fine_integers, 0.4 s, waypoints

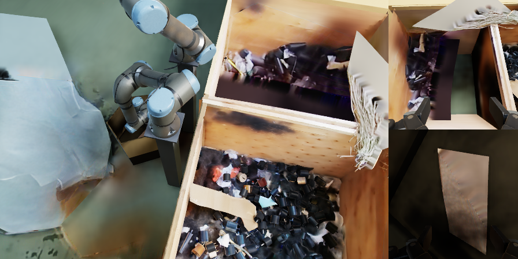R -263 65 194, 18 -16 -97, -89 39 -23, 87. L 378 293 1347, 48 0 -88, -1 -100 0, 87. Camera 286 -849 2229, -10 43 -90, 98 22 0
-26258,6512,19449,-16539,25670,-3628,8736,37791,29349,134683,-30437,178,-7745,8723

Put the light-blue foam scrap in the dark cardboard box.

-26563,1984,35472,-18454,22855,-3785,8732,37791,29348,134683,-30437,178,-7745,8725
